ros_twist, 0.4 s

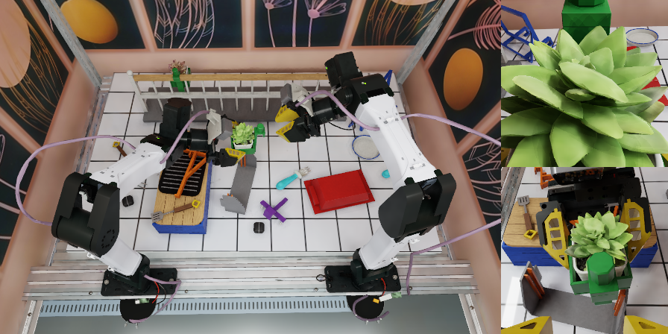R 309 -78 295, 0 86 -50, 100 0 -1, 36. L 319 25 207, 9 -96 -28, -99 -7 -8, 60. Camera -164 1 945, 48 0 -88, -1 -100 0

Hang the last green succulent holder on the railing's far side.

right_twist: {linear: {x: 0.000, y: 0.000, z: 0.000}, angular: {x: 0.00, y: 0.00, z: 0.00}}
right_gripper: {position: 0.035}
left_twist: {linear: {x: 0.001, y: -0.002, z: -0.001}, angular: {x: 0.00, y: 0.01, z: 0.00}}
left_gripper: {position: 0.046}
